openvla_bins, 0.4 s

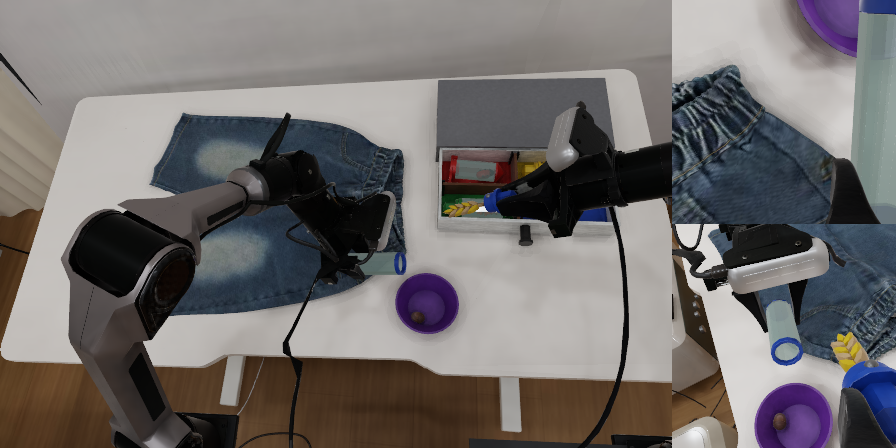R 224 -32 640, -72 15 68, 42 -68 60, 21. L 39 62 805, 44 56 70, -25 83 -50, 35. Camera 856, -14 -41 -90

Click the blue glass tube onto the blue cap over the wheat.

107 130 135 130 128 129 0 133 107 123 126 148 117 0
